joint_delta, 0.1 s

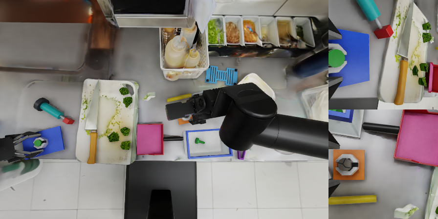R joints -73 -46 93 -124 -16 62 55, 365 -113 100, -4 17 -98, 98 21 0, 48. L joints -54 76 -131 -51 69 -63 -55, 246 492 37, 19 -73 -65, -96 -27 1, 58. Camera 293 -6 707, 14 -1 -99, 0 -100 1

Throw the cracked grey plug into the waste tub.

R500500500500500500500499 L497495504502502499492505
